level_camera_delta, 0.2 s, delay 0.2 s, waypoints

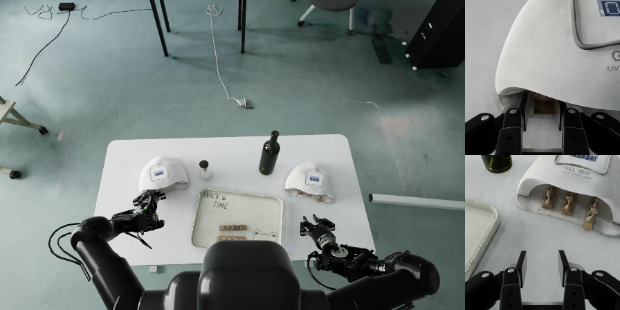R 314 1162 321, -12 68 72, 99 0 16, 39. L -364 1207 450, -17 75 64, 97 0 26, 31. Camera 1235, 0 88 47, 100 0 0

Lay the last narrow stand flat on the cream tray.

R499500500500500500501 L501503504500499500494
